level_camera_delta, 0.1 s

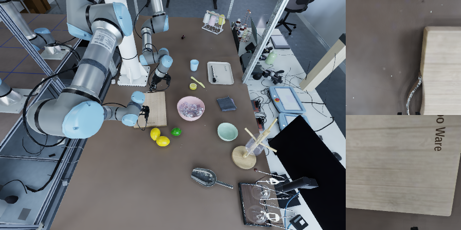R -306 961 633, -36 93 11, 4 13 -99, 0. L -181 959 942, -47 88 -4, 7 0 -100, 20. Camera 1002, 0 82 58, 100 0 0

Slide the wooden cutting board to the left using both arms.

R502502500 L495504500500500500499
